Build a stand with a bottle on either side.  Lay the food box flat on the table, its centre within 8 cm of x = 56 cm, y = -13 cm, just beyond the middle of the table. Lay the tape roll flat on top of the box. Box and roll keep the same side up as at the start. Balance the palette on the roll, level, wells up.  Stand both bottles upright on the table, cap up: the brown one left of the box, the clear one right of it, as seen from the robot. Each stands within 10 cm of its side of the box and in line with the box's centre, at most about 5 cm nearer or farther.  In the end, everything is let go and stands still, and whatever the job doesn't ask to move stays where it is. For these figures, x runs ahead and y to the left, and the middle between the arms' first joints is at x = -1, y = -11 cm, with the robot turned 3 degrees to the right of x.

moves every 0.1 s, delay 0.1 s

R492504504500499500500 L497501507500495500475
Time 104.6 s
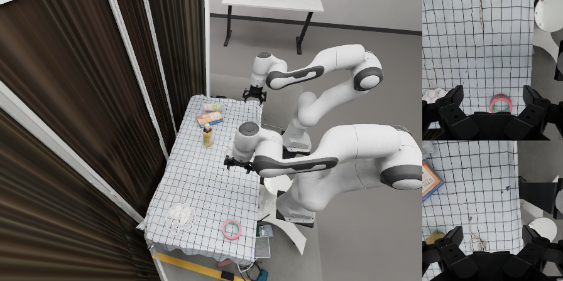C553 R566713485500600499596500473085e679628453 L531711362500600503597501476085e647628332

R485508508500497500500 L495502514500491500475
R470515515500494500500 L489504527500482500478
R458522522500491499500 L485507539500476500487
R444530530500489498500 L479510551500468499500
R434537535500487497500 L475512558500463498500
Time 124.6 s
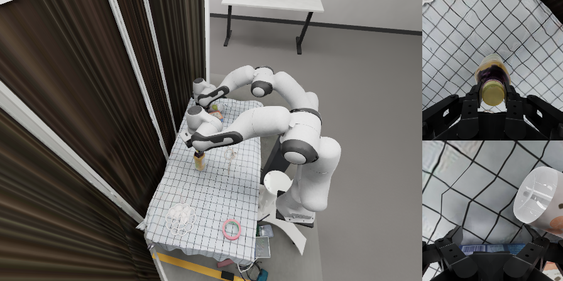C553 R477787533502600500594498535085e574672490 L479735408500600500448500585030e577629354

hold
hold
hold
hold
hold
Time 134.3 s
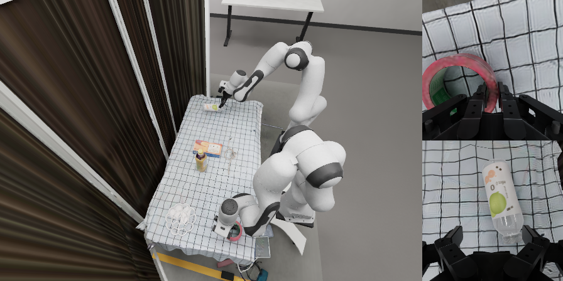C553 R517763540462592509523499597085e615634496 L517783312500600499409500542014e580627333

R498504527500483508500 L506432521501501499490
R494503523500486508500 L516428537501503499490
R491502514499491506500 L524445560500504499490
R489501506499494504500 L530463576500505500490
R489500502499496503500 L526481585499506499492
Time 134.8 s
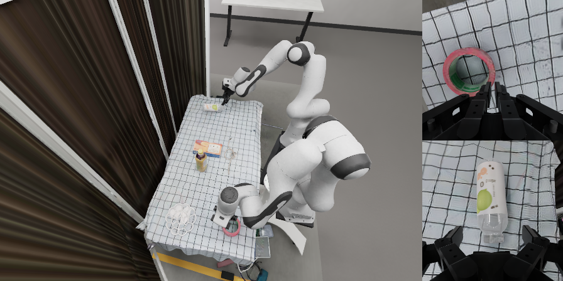C553 R520764548456590503507500600085e624637508 L517763326499600501411499546001e598621338

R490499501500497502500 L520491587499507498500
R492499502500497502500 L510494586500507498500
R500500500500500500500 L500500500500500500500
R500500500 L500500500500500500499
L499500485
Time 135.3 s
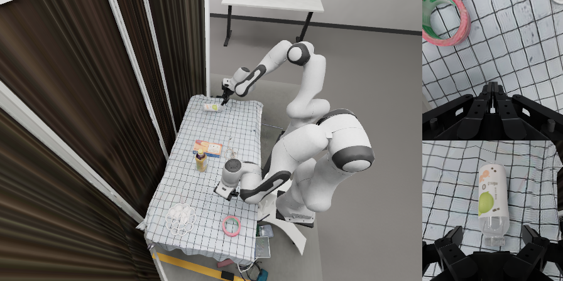C553 R519764548455589502506500600085e624638509 L520762349499600500416499554001e606620343

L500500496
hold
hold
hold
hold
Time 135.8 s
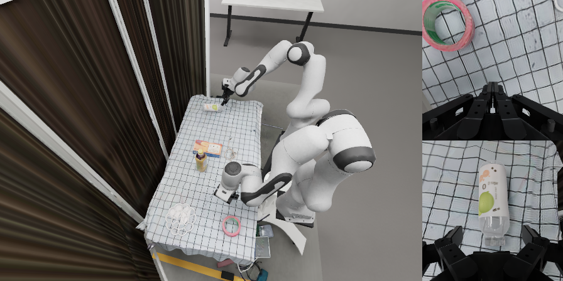C553 R519764547455589502506500600085e624638509 L520762347499600500415499553001e606620343

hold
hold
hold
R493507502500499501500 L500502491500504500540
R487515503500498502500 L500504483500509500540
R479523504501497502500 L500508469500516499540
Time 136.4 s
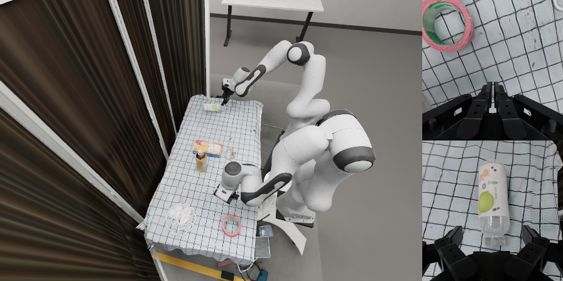C553 R519765547456590502506500600085e622639510 L520762346498600500417499556013e605620342

R473529505501497504500 L500511457500522499540
R471534506500497504500 L500514450500526499533
R471537506500497504500 L499515447499527499524
R473538507500498503500 L499517455499524499516
R474537507501498503500 L498518464499521499508
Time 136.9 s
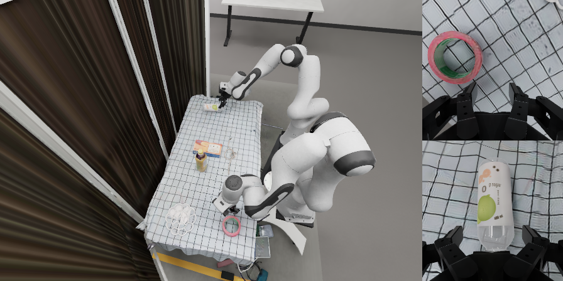C553 R514773547455589501505501600085e616645513 L521766331499600500435499576050e601621340

R476533506501498503500 L496521476499515499500
R477528506501498503500 L495524483499511499500
R482520506 L494526490499506499500
R487513506 L494528493500503499500
R490508506 L494529495
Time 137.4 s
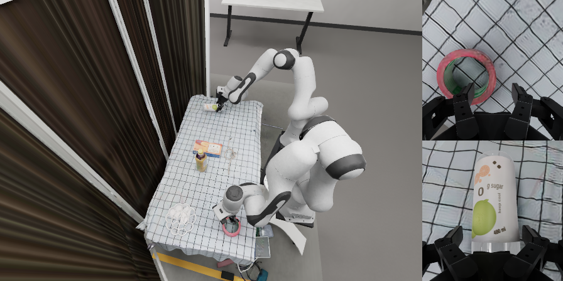C553 R508783548455589500504502600085e610652517 L521774324499600500449500586054e591623337

R492505505 L494529496
R493504505 L494527497
R493504504 L494525498
R493504503 L493517499
R494505503 L493510499
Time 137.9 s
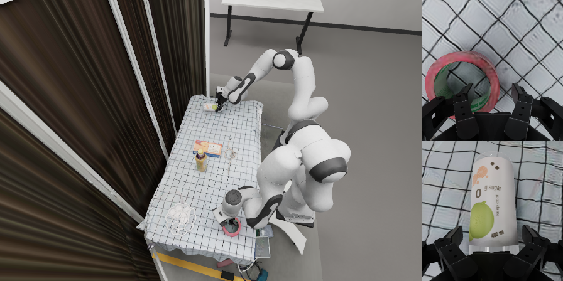C553 R508783548454589501504501600085e610653518 L522783323500600500450500586054e582626337

R494505503 L493505499
R494505503 L493502499
R494505503 L494500499
R494505503 L495500499
R495505503 L495500499
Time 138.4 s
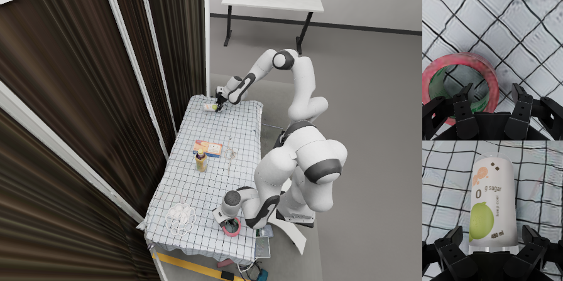C553 R507783548454589501503501600085e610654518 L521784323500600500450500586054e579627336

R496504502 L495500499
R497502502 L495500499
L496501499
R499498501 L497501500
R500498500
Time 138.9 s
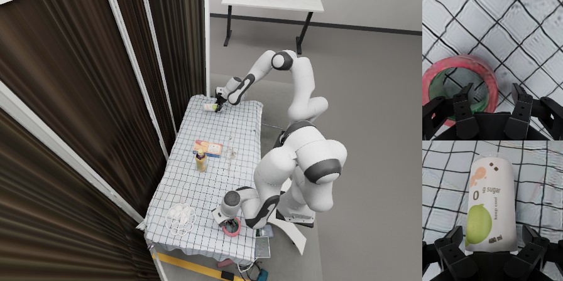C553 R506785549453588501502500600085e609656519 L520784322499600500449500586054e579627336

R500498500
R501498499
R501498499
R501498499
R501498499
R501498499
R501498499
R501498499500501499460 L501500500500500499460
R501498499500501499460 L501500500500500499460
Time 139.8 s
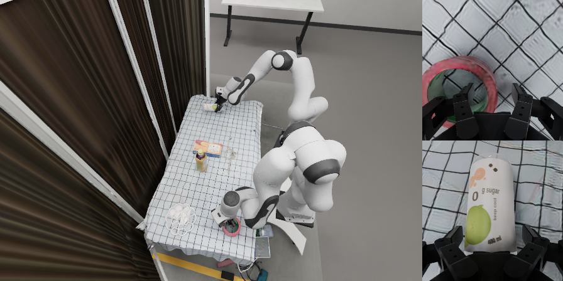C553 R506785549453588501502500600081e609656519 L520784323500600500449500586051e578627336

R501498499500501499460 L501500500500500499460
R501498500500501499460 L501500500500500499460
R501498500500501499460 L501500500500500499467
R501498500500501499460 L501500500500500499476
R501498500500501499460 L501500500500500499485
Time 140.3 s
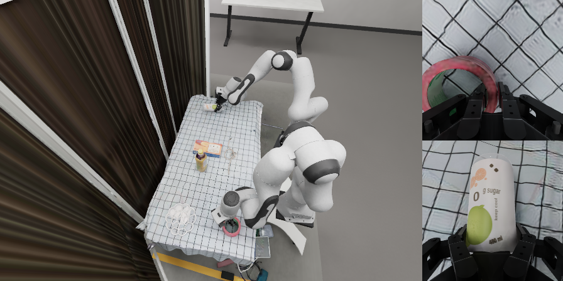C553 R506785549453588501502500600062e609655519 L520784322500600500449500586014e578628336

R501498500500501499460 L501500500500500500486
R501498500 L501500500500500500486
R502499500 L501500500500500500486
R502499500
R502499500
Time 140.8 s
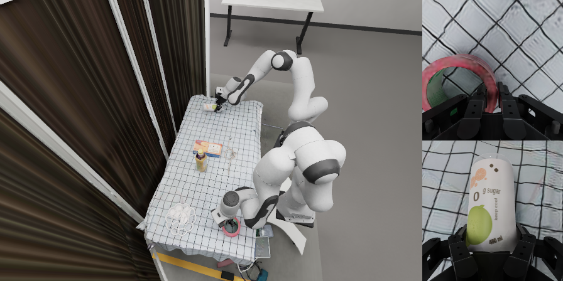C553 R506784549453588501503500600062e608655519 L520784323500600500449500586014e578628336

R502499500
R502499500
R502499500
R502499500
R502499500
R502499500
R502499500
R502499500
hold
R501494499 L501492500
R501489499 L501485500
R501483498 L501480500
R500478498 L500475500
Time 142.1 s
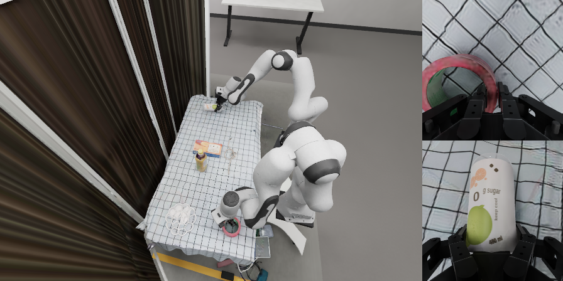C553 R506784549454589501503500600062e609654518 L520784322501600500449500586014e579627336

R499477499 L499477501
R499477498 L499482501
R498483498 L500487502
R498488498 L502491502
R497492498 L502492502
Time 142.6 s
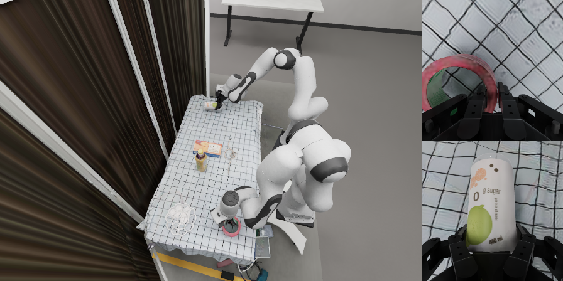C553 R507779549455589502503499600062e610651516 L519780322501600501449500586014e583625337

R496493498 L502492501
R496493498 L502492501
R495493498499500503490 L502492501
R495493499499500503490 L502492501
R495492499500500503490 L502492502
R495493499 L501493502
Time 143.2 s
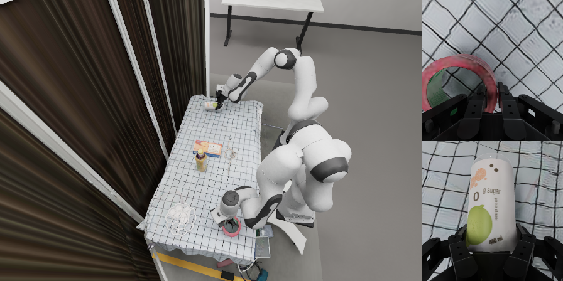C553 R508779549455589502503500600062e611650516 L520780322501600500449500586014e583625337

R495493499 L501494502
R495493499 L501496501
R494492499 L501497501
R494492500 L501497501
R495493500 L500497501
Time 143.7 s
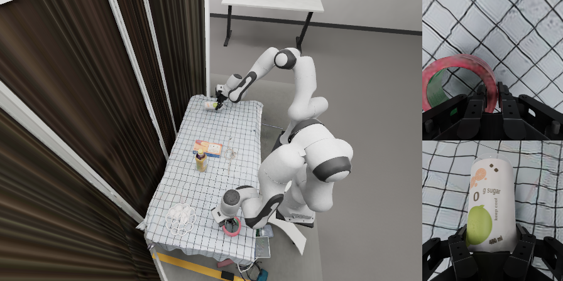C553 R508779549455589502503500600062e611650516 L520779322500600500450500586014e585625337

R496494500 L500497501
R496495500 L500497501
R496495500 L500497501
R496495500 L500498501
R496495500 L500498501
R496495500
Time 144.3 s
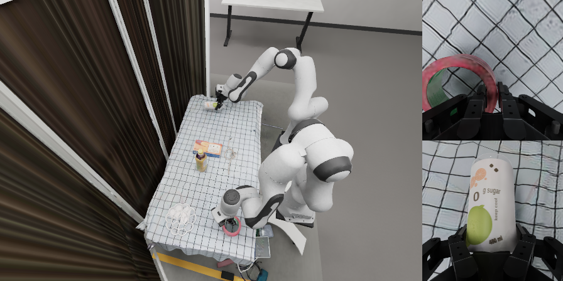C553 R507778549455589502503500600062e611650516 L520778322500600500449500586014e585625337

R496495501
R497497501
R499499501
R499500500
hold
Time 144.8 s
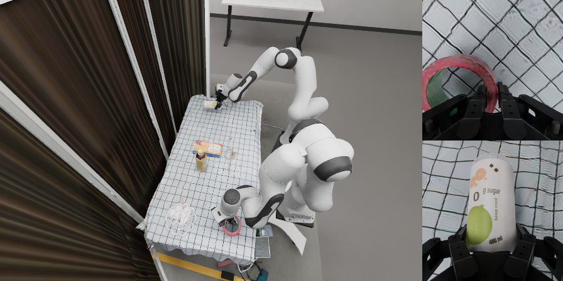C553 R507777549454589502503500600062e612650516 L520778323500600500449500586014e586624337

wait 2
R498489498 L500492507
R498479495 L500484514
R498465489500501499490 L499475528
R499454484500503497490 L499469539
R501453477499508490490 L499471551500499501490
R502456471498513485490 L499474560
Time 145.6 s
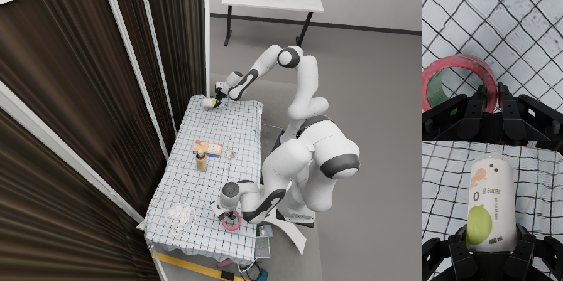C553 R504767545454589502505500600062e613644509 L519771332501600500449500586014e593622339

R502467468498517481490 L499483566500498501490
R501475468498519480490 L499489568500497500490
R500483472497520480490 L499495569500496500490
R499489478497520480490 L498498569500496500490
R498493484496520480490 L495499570501496500490
